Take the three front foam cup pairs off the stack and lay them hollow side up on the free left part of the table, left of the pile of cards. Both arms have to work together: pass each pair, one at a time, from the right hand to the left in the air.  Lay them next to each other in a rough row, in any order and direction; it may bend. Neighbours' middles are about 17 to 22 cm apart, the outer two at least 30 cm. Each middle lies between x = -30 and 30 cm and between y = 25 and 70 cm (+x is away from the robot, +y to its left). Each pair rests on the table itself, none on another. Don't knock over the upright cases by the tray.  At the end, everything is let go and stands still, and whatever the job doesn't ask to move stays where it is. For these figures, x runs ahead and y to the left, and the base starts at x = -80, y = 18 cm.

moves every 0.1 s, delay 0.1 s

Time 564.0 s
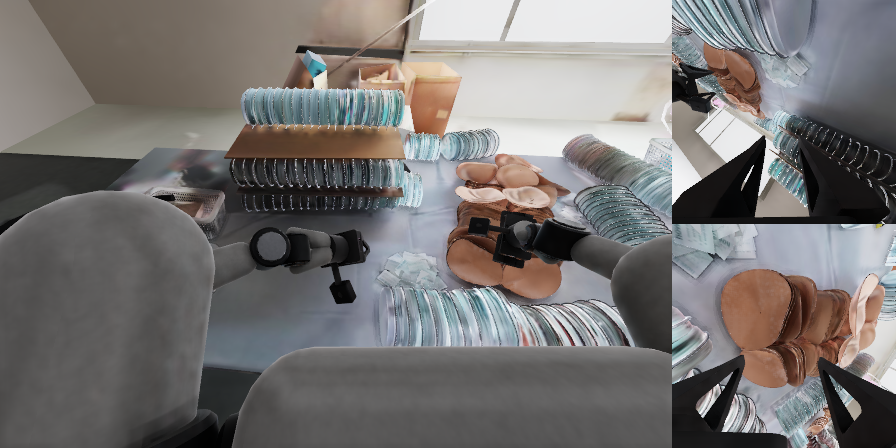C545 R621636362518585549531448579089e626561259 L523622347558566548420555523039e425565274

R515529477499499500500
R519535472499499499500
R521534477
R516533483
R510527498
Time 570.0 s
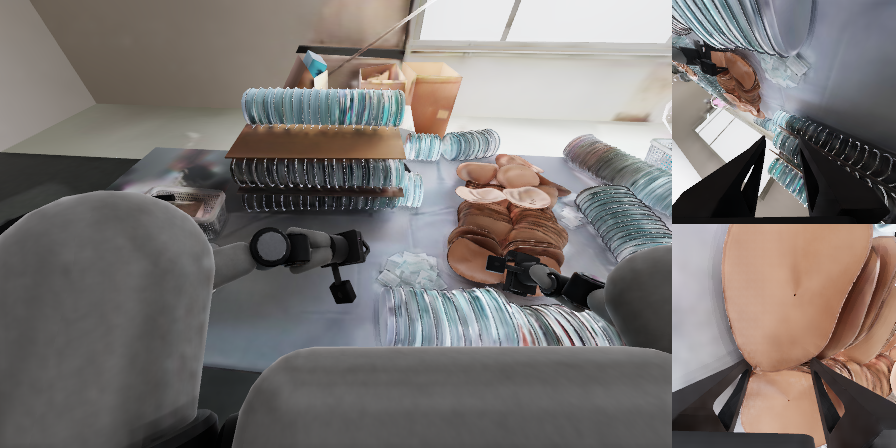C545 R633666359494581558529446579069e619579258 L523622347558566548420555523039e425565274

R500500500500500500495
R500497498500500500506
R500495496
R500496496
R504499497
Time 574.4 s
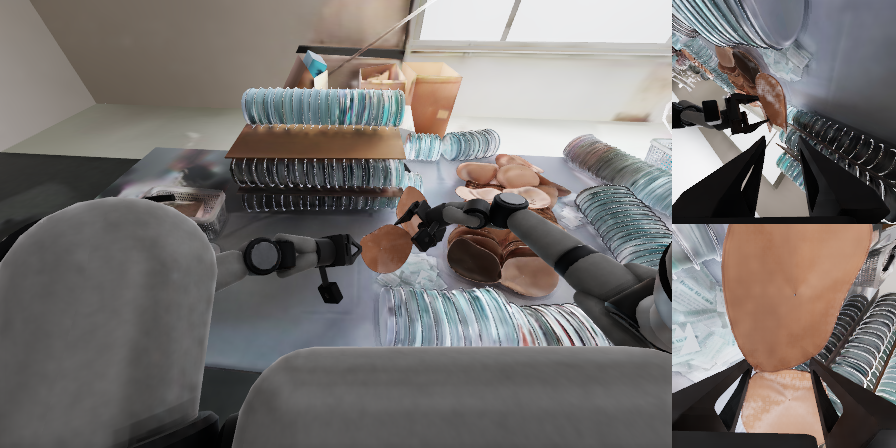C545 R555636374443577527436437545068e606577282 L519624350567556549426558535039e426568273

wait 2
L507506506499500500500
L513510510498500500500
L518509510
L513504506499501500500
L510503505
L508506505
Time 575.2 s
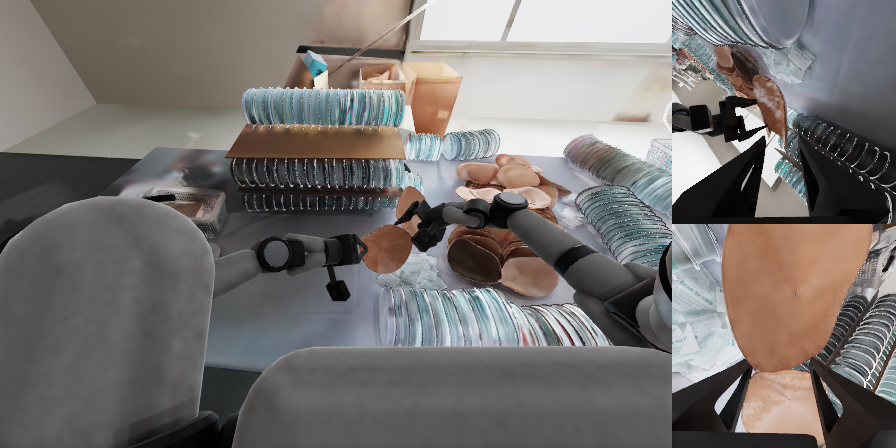C545 R555636374443577526436437545068e606577282 L523629353567556548427560533039e430573275

L508505505
L508504504
L507504504
L507504504
L507504504
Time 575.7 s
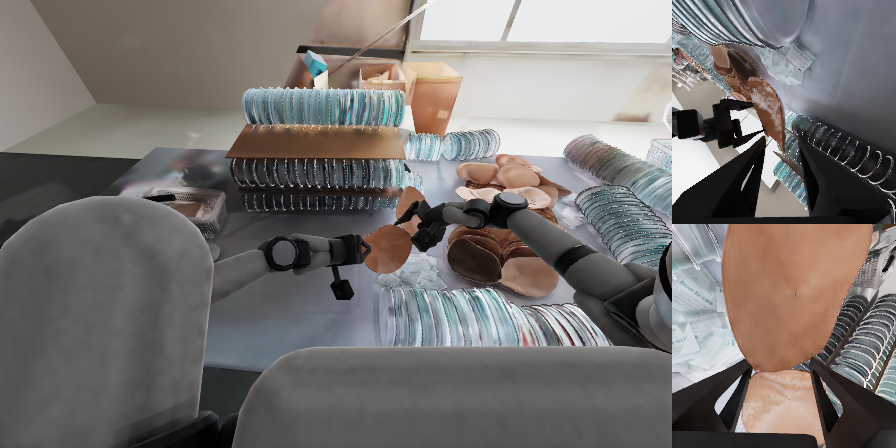C545 R555636374443577526436437545068e606577282 L526631355567556548427559533039e432575277

L506503503
L505501502499500501460
L503500501499500501460
L501500501500500501477
L502498500
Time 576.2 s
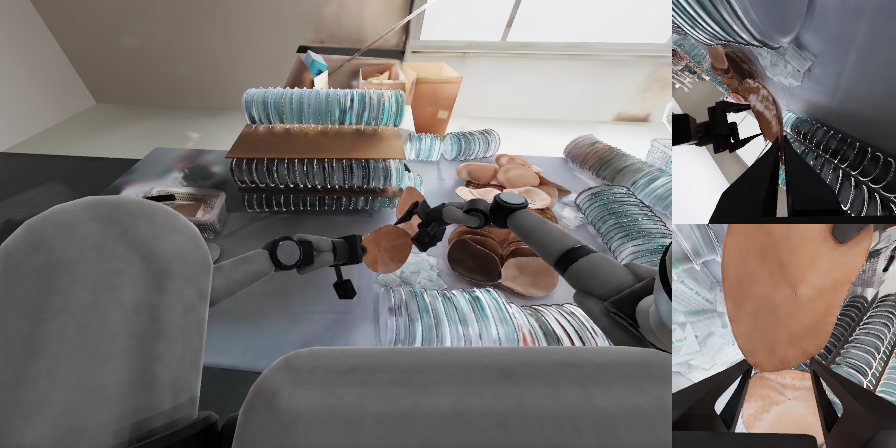C545 R555636374443578527436437545068e606577282 L527633356567557548426559532004e434577278

L503498500
L502499500
L502499500
L502499500
L502499500
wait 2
R500500499500500501522
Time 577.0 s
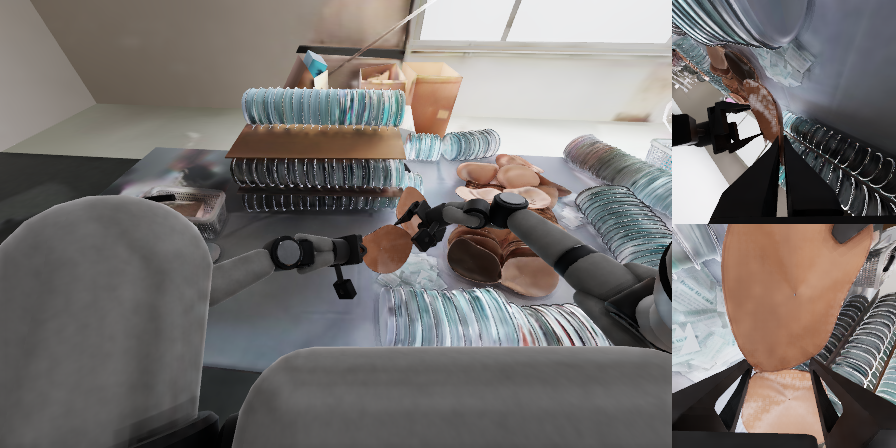C545 R555636374443578527436437545068e606577282 L527633356566558548426559532004e434577278

R500500499500500501522
R500500500500500500516
hold
hold
hold
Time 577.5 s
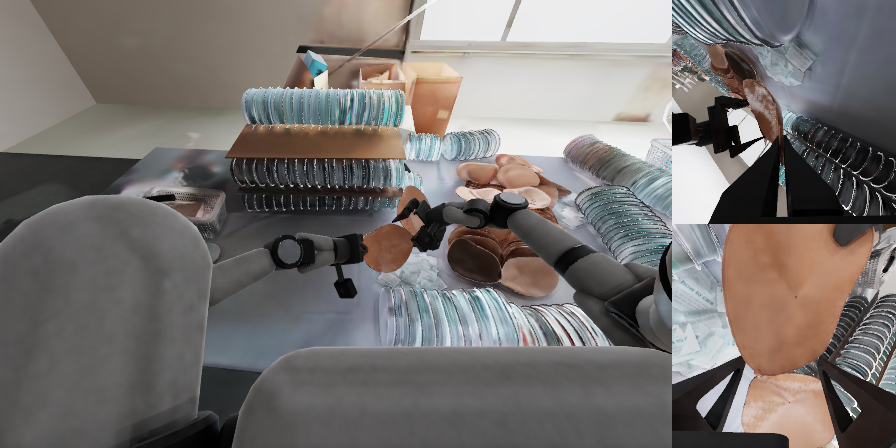C545 R555636374443578526436437545088e608576281 L527633357567557548426559533004e434577278

hold
R508487497
R515474494500501500500
R529479492499511497500 L493505497498494499496
R538491491498521496500 L486511493497488498496
R538507484496524496500 L477520488495481498496
R535515482495524496500 L472526485493477498496
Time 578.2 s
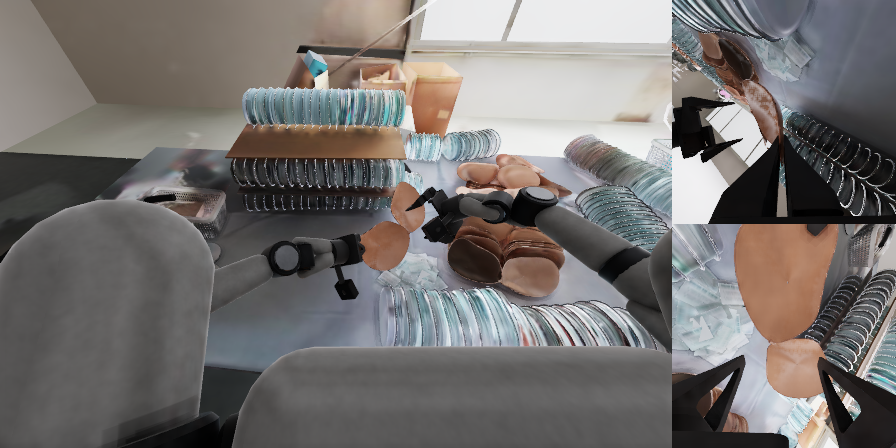C545 R564626372449578537445437555088e616571273 L524633356562556555424561524004e433578275

R531514484496524497500 L472528483493476498496
R529509488498524497500 L472529483493476498496
R531510489497524497500 L475537483493478498496
R530512488497523498500 L479543484494481498496
R533512488498524497500 L487542489496488499496
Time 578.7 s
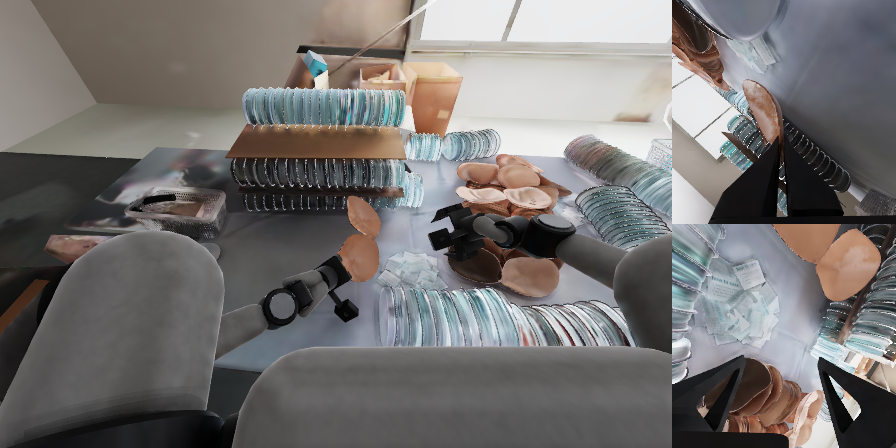C545 R579633365472583549472444578088e624566261 L511647350538560570425565486004e431583263

R534512487498524497500 L495536494498495499496
R538514486498524497500 L499523501
R542515486498524497500 L499514504501498499496
R549517485498522498500 L501507503
R553518484498521498500 L502500502
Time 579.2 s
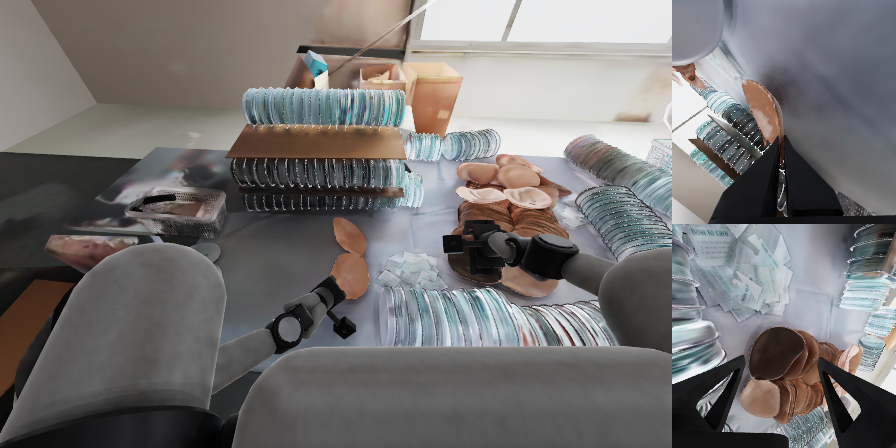C545 R598639358498585552506448585088e626564256 L507663347532564570427564476004e435590259

R559521485498518497500 L501498502
R560524484498515497500 L500499502
R553526489499512498500
R543528495499509499500 L500498502
R525527505500505500500
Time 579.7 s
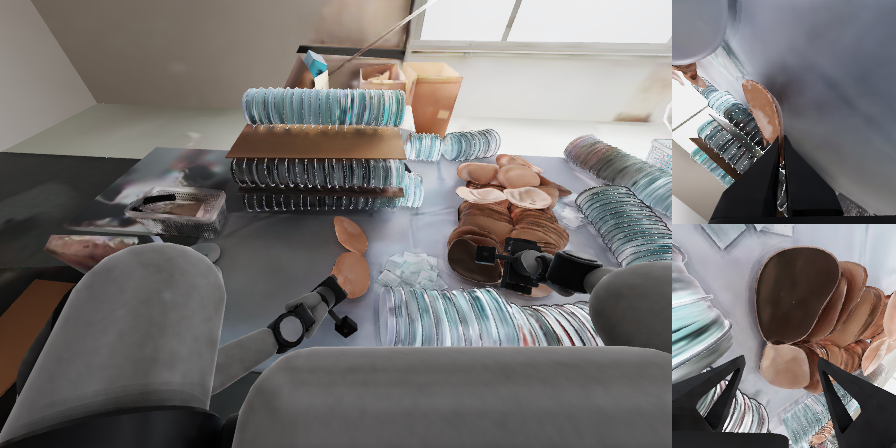C545 R629652351517587547529451582088e626565254 L508662348533563571427564476004e436591259

R508525512
R497512512
R495501507
R498498503
R499498502
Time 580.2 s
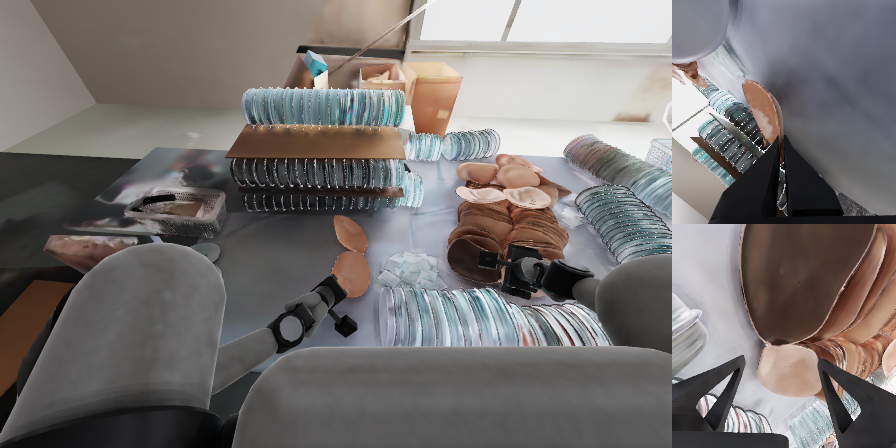C545 R632659354517587547531450581088e623573254 L508662348533562571427565476004e436591259

R499498502
R499498502
R499499502
hold
hold
hold
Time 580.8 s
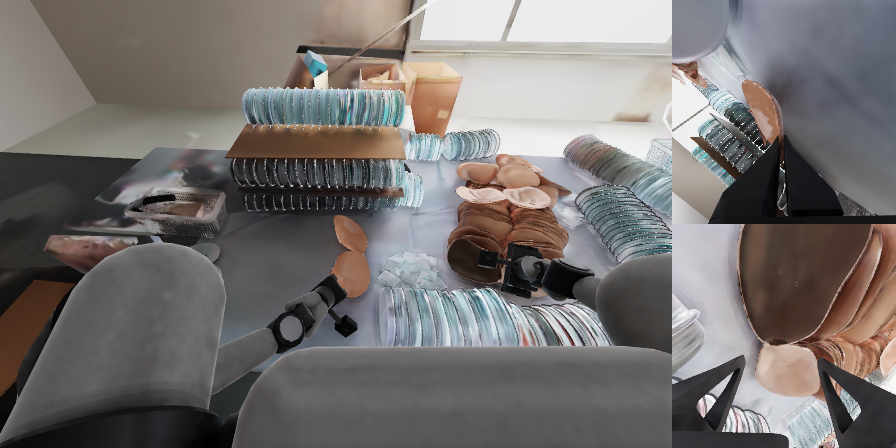C545 R632659354517587547530450581088e623573255 L508662348533562571427565476004e436591259

L500503500
L500506500
L501508499
L502507499
L501507499
L501508500
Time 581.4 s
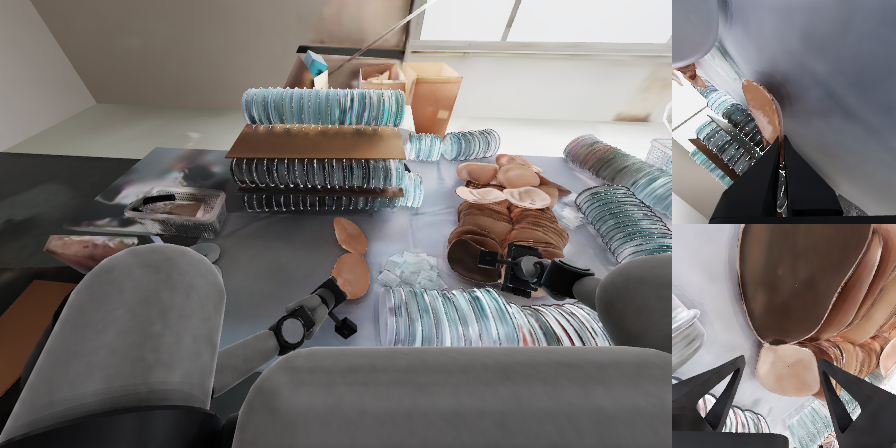C545 R632659354517587547530450581088e623573255 L508665348532562571427565476004e437592259

L501508500
L502507499
L501507499
L501508499
L500500500
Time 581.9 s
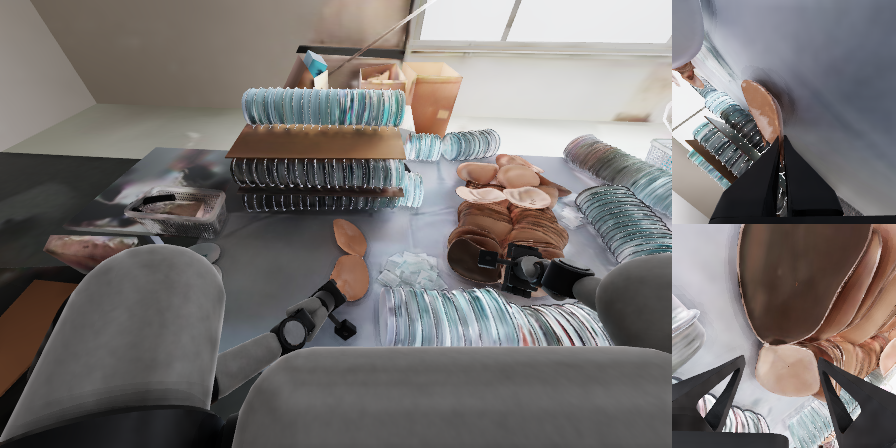C545 R632659354517587547530450581088e623573255 L508668349533561572428565477004e439594259

L500500500500500500496
hold
L500502499
hold
L500501499499500500536
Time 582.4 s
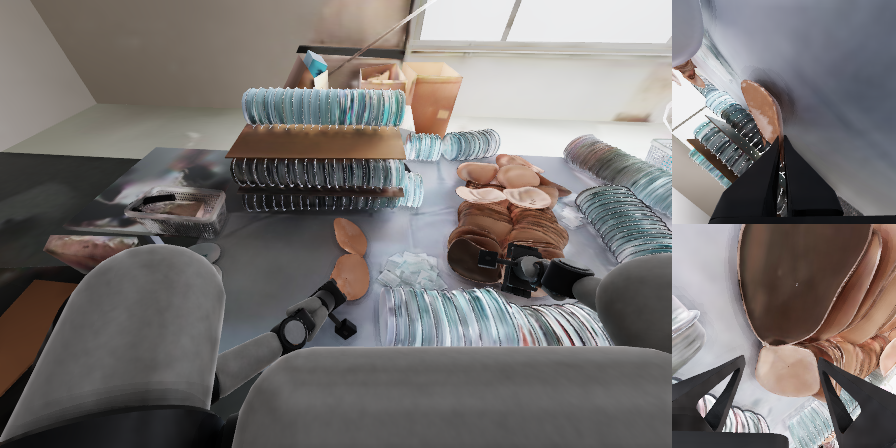C545 R632659354517587547530450581088e623573255 L508668349533561572428565477004e439594259

L500501499500500500536
L499501500500500500527
L500501499500500500507
hold
hold
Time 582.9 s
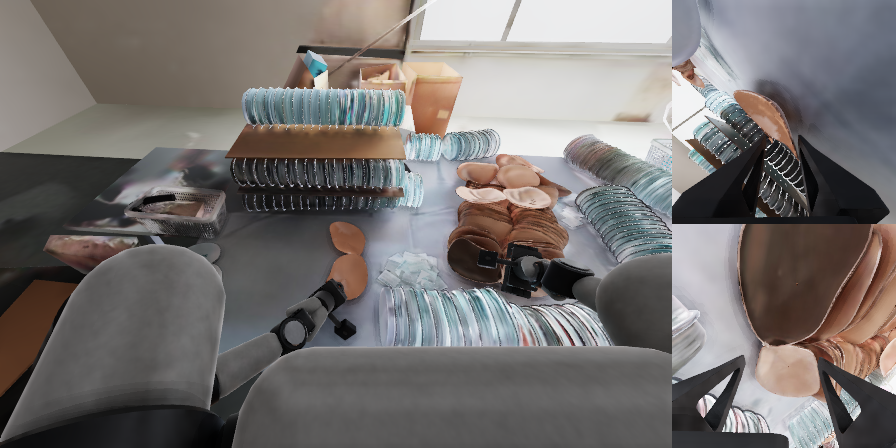C545 R632659354517587547530450581088e623573255 L508668349533561572428565477039e439594259

hold
R501501501500500501500 L500498498
R501502502500499503500 L499496496
R502502503501499503500 L497495494
R503502502501500503500 L495497493
R503501503501500504500 L496498492
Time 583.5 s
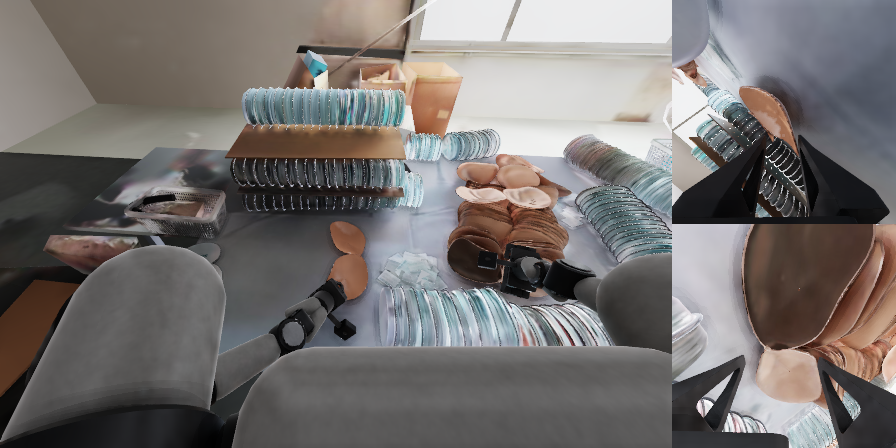C545 R631660355512587548530451582088e622574255 L507666348533560573428566478039e438593258

R503502503501499504500 L496498492
R503502503501499503500 L496498493
R502501503501500503500 L495498493
R502501504501500504500 L496498492
R503500503 L496500494
